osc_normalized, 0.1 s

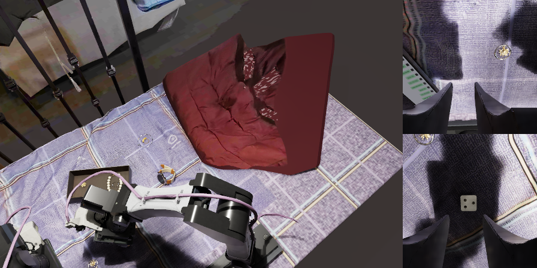R 248 39 66, 9 43 -90, 82 -54 -18, 41. L 252 219 109, 22 -3 -97, -2 -100 3, 27. Camera -37 -30 958, 41 -31 -86, -60 -80 0

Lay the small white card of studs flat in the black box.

[-0.001, 0.013, -0.020, 0.012, 0.009, 0.007, 0.06, 0.000, 0.000, 0.002, 0.000, 0.000, 0.000, 0.37]
